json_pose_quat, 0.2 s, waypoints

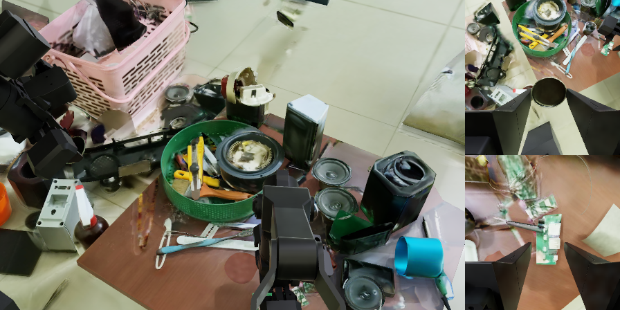R 305 -147 20, -2 -1 -100, -83 -56 2, 43. L 247 199 249, 44 -20 -87, -42 -91 0, 43. Camera -63 -294 769, 59 37 -72, 53 -85 0
{"right": {"position": [0.305, -0.147, 0.020], "rotation": [0.008, 0.883, -0.469, -0.005], "gripper": 0.043}, "left": {"position": [0.247, 0.199, 0.249], "rotation": [0.055, 0.946, -0.206, 0.244], "gripper": 0.043}}

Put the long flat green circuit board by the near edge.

{"right": {"position": [0.304, -0.146, 0.015], "rotation": [0.006, 0.883, -0.470, -0.004], "gripper": 0.044}, "left": {"rotation": [0.054, 0.946, -0.204, 0.245], "gripper": 0.036}}
